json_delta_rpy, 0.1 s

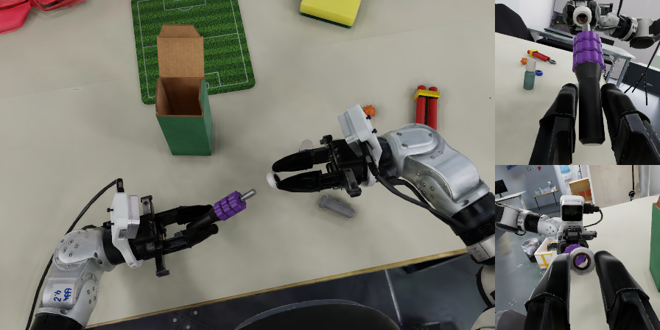R 268 -50 156, 1 100 2, 97 0 -23, 21. L 248 56 101, 6 -99 13, -97 -3 24, 16. Camera 103 28 672, 34 -7 -94, -20 -98 0

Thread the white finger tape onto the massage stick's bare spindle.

{"right": {"position": {"x": -0.6, "y": 1.1, "z": -0.3}, "rotation": {"roll": 0.2, "pitch": 0.1, "yaw": 0.2}, "grip": 0.00}, "left": {"grip": 0.00}}
